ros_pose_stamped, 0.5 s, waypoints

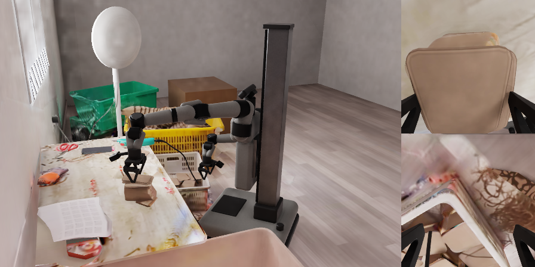R 343 -174 -240, -2 4 -100, 1 100 4, 89. L 350 596 100, -1 1 -100, 29 -96 -1, 89. Base. Camera -534 1878 859, 38 -86 -34, -91 -41 0
right_pose: {position: {x: 0.3430, y: -0.1738, z: -0.2402}, orientation: {x: -0.003, y: -1.000, z: -0.018, w: 0.009}}
right_gripper: {position: 0.0893}
left_pose: {position: {x: 0.3502, y: 0.5965, z: 0.0997}, orientation: {x: -0.989, y: -0.148, z: 0.004, w: 0.005}}
left_gripper: {position: 0.0890}
base: {forward: 0.0000, left: 0.0000, turn_left: 0.000}

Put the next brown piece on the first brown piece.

right_pose: {position: {x: 0.3432, y: -0.1738, z: -0.2400}, orientation: {x: -0.003, y: -1.000, z: -0.019, w: 0.009}}
right_gripper: {position: 0.0892}
left_gripper: {position: 0.0739}
